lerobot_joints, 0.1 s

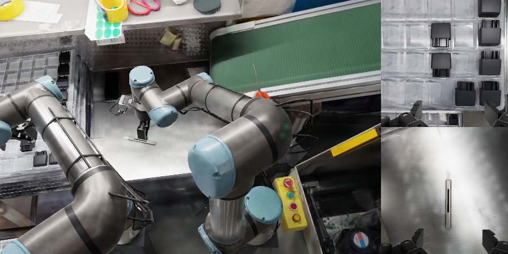R joints 123 -83 117 -126 -88 -224, 328 153 104, 1 4 -100, 98 -21 0, 85. L joints 129 -112 119 -97 -90 -149, 174 539 247, 0 0 -100, 13 -99 0, 88. Camera -324 -17 1190, 52 1 -85, 1 -100 0
{"right_j1.pos": 123.3, "right_j2.pos": -82.7, "right_j3.pos": 117.2, "right_j4.pos": -126.0, "right_j5.pos": -88.2, "right_j6.pos": -224.4, "right_grip.pos": 97, "left_j1.pos": 128.6, "left_j2.pos": -112.4, "left_j3.pos": 119.4, "left_j4.pos": -97.2, "left_j5.pos": -90.1, "left_j6.pos": -149.0, "left_grip.pos": 100}

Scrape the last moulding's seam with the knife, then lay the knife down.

{"right_j1.pos": 123.0, "right_j2.pos": -84.2, "right_j3.pos": 116.5, "right_j4.pos": -123.9, "right_j5.pos": -88.2, "right_j6.pos": -224.7, "right_grip.pos": 100, "left_j1.pos": 128.6, "left_j2.pos": -112.4, "left_j3.pos": 119.4, "left_j4.pos": -97.2, "left_j5.pos": -90.1, "left_j6.pos": -149.0, "left_grip.pos": 100}
